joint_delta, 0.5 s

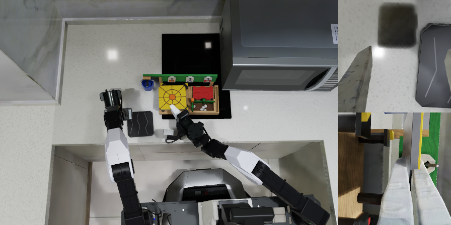R joints 54 160 -110 -42 -19 -81, 448 198 101, 82 56 -13, 16 -1 99, 7. L joints 11 130 -88 29 -5 6, 437 413 76, 37 2 -93, 5 -100 0, 59. Camera 59 219 1336, 28 -1 -96, -3 -100 0

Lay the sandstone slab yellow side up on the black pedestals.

R495523467515499501493 L500500500500500500501
